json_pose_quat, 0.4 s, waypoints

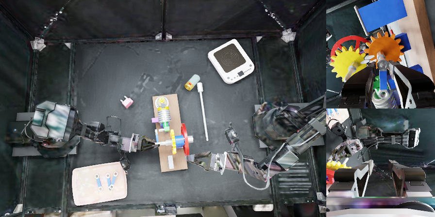R -135 -57 288, 22 96 -17, 11 15 98, 27. L -70 50 86, -15 -98 -9, 33 4 -94, 17. Camera -158 24 1053, 23 -1 -97, -4 -100 0
{"right": {"position": [-0.135, -0.057, 0.288], "rotation": [0.052, 0.114, 0.758, 0.640], "gripper": 0.027}, "left": {"position": [-0.070, 0.050, 0.086], "rotation": [0.056, 0.174, 0.719, -0.670], "gripper": 0.017}}

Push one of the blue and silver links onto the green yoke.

{"right": {"rotation": [0.051, 0.115, 0.758, 0.640]}, "left": {"position": [-0.069, 0.040, 0.085], "rotation": [0.056, 0.175, 0.718, -0.672], "gripper": 0.000}}
